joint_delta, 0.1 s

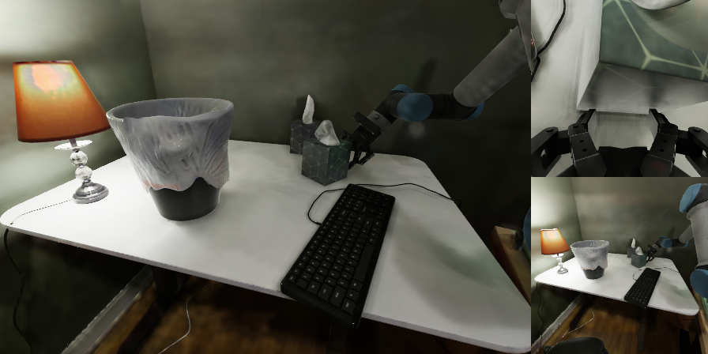R joints -244 -50 97 -130 -52 -137, 531 -430 44, 51 35 -78, 84 -39 38, 58. Camera 367 424 389, 44 -78 -44, -88 -48 0

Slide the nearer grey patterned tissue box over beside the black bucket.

R519494501506495504501
